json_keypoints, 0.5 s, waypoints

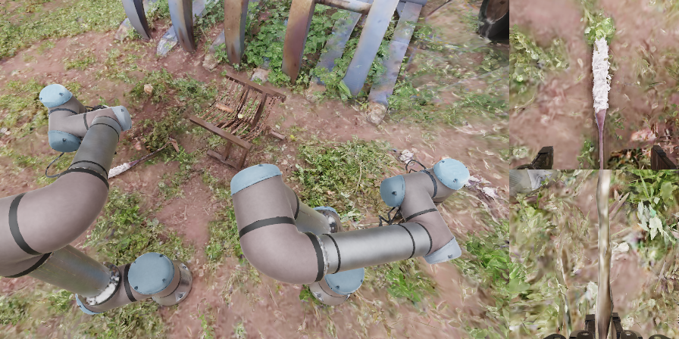R 172 -516 182, -4 -2 -100, 99 10 -4, 17. L 482 549 215, 13 -2 -99, 86 50 11, 88. Camera -145 -40 1075, 51 2 -86, 0 -100 -2
{"right": {"points": [176.8, -513.2, 301.9, 153.4, -518.0, 182.8, 190.2, -514.4, 181.2]}, "left": {"points": [465.6, 551.3, 333.8, 527.9, 575.8, 220.6, 435.7, 521.7, 209.2]}}

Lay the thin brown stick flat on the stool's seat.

{"right": {"points": [207.7, -468.7, 374.9, 197.8, -471.8, 254.9, 216.9, -465.2, 254.9]}, "left": {"points": [465.5, 551.2, 333.7, 527.8, 575.7, 220.6, 435.8, 521.7, 209.1]}}
